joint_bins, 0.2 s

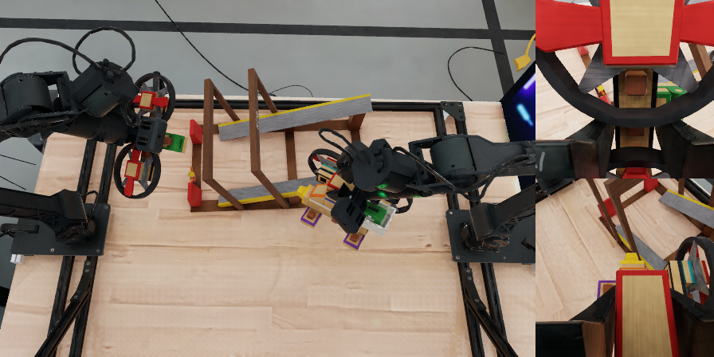R joints 5 79 79 -54 16 32, 22 -104 270, 23 58 -78, 85 -51 -13, 31. L joints 23 63 82 -77 -4 -49, 101 245 311, 28 -45 -85, -34 -87 35, 31. Camera -289 24 1029, 40 0 -92, 2 -100 1

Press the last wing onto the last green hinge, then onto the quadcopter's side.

133 128 116 149 144 148 38 105 132 129 130 109 57 39
